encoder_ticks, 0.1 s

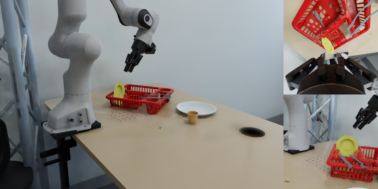R joints 19 2 -4 -132 6 101 -24, 343 118 193, -55 -5 -83, -12 -98 13, 43. Camera -446 -1062 480, 57 77 -29, 80 -60 0
2262,2067,2007,543,2115,3197,1780,43

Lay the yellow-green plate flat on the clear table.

2277,2173,2031,623,2108,3155,1673,36
